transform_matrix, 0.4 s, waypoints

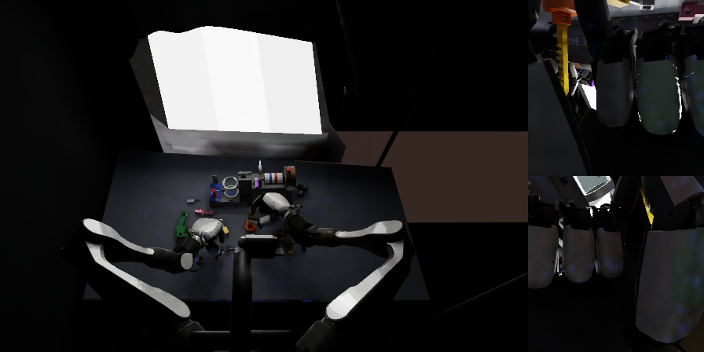R 408 25 92, -17 96 -22, -98 -18 -6, 9, tips 30 90 67, 32 55 71, 19 75 5, 35 73 -7, 50 72 -24. L 325 133 27, -2 -76 -65, 100 0 -3, 25, tips 39 -103 66, 38 -53 68, 19 -76 8, 34 -74 -5, 46 -74 -24. Camera -130 -3 1137, 57 -1 -82, 0 -100 2
right matrix: 0.098 -0.981 -0.167 0.408 -0.207 -0.184 0.961 0.025 -0.973 -0.060 -0.221 0.092; gripper: 0.009; thumb: 0.030 0.090 0.067; index: 0.032 0.055 0.071; middle: 0.019 0.075 0.005; ring: 0.035 0.073 -0.007; little: 0.050 0.072 -0.024
left matrix: -0.026 1.000 -0.018 0.325 0.645 0.003 -0.764 0.133 -0.764 -0.031 -0.645 0.027; gripper: 0.025; thumb: 0.039 -0.103 0.066; index: 0.038 -0.053 0.068; middle: 0.019 -0.076 0.008; ring: 0.034 -0.074 -0.005; little: 0.046 -0.074 -0.024

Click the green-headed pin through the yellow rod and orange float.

right matrix: 0.091 -0.981 -0.171 0.407 -0.216 -0.187 0.958 0.025 -0.972 -0.051 -0.229 0.090; gripper: 0.000; index: 0.032 0.055 0.072
left matrix: -0.026 0.999 -0.029 0.322 0.639 -0.005 -0.769 0.117 -0.769 -0.039 -0.639 0.017; gripper: 0.031
